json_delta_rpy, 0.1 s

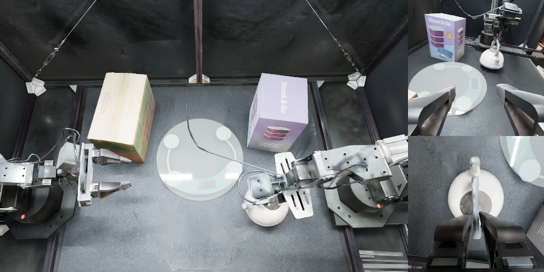R -28 -192 150, -3 18 -98, 99 17 0, 7. L 32 186 192, 8 -96 -28, -98 -12 14, 53. Camera -171 8 851, 41 -2 -91, -3 -100 1

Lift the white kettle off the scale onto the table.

{"right": {"position": {"x": 0.0, "y": -0.1, "z": -3.4}, "rotation": {"roll": 0.3, "pitch": 0.1, "yaw": 0.2}, "grip": 0.00}}
